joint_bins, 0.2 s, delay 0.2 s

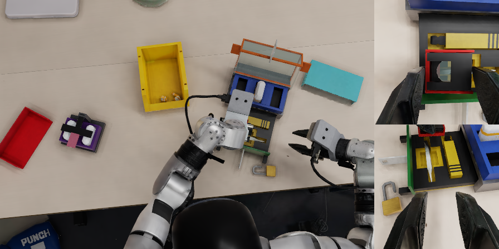R joints 4 -61 -22 3 29 12 73, 234 -259 87, 46 66 -59, 82 -57 1, 28. L joints -83 -13 -23 43 -89 66 67, 298 -134 71, 34 -29 -90, -46 -88 11, 46. Camera 92 33 930, 26 -5 -96, -18 -98 0

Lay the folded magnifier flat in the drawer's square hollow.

128 128 128 128 128 128 128 85 130 124 124 130 132 123 125 0
